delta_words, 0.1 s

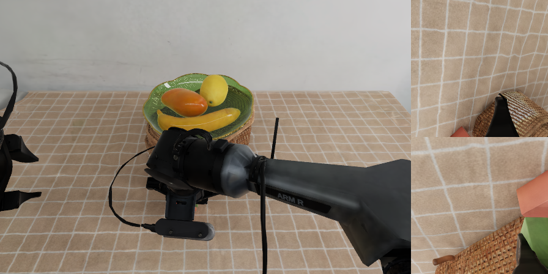R -27 436 304, 4 92 40, -100 1 9, 27. L -268 306 242, 0 85 53, -16 -52 84, 48. Camera 516, 1 67 74, 100 -1 0

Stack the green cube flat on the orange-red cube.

R left 10 down 6 away 5 tipaway 1 ccw 2 close 27 L right 0 open 1
